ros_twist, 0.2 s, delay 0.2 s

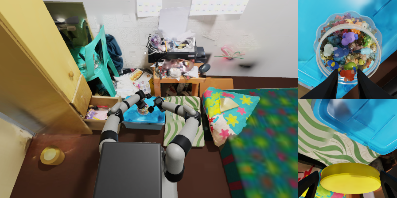R 513 -126 160, 19 -30 -94, 84 55 0, 86. L 528 55 118, 5 -7 -100, -79 -61 1, 27. Camera -166 -32 1327, 54 1 -84, 3 -100 0

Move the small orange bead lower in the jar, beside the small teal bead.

right_twist: {linear: {x: -0.001, y: -0.048, z: 0.000}, angular: {x: 0.00, y: 0.01, z: -0.02}}
right_gripper: {position: 0.076}
left_twist: {linear: {x: 0.002, y: 0.001, z: 0.001}, angular: {x: 0.00, y: 0.00, z: 0.00}}
left_gripper: {position: 0.015}
